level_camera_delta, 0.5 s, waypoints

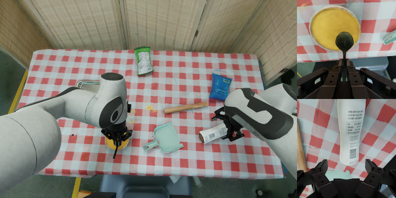R 317 760 165, -31 94 -12, 35 0 -94, 76. L -129 755 104, -5 86 -50, 99 -1 -12, 6. Camera 878, 0 93 37, 100 -1 0

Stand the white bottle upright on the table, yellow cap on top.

R574503517496501510506 L635514525534514492494
